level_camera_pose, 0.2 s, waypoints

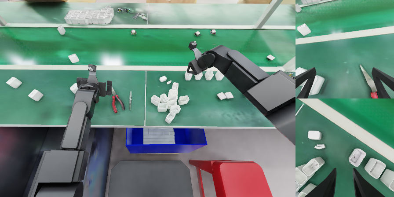R 225 513 462, -27 90 36, 83 2 56, 29. L -239 520 389, -8 55 83, 99 16 -1, 99. Base. Camera 621, 0 87 49, 100 0 0
R556628366473590536583502556029 L440630347492555583599516499099 B500500500

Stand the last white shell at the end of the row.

R554630358466590528567502574031
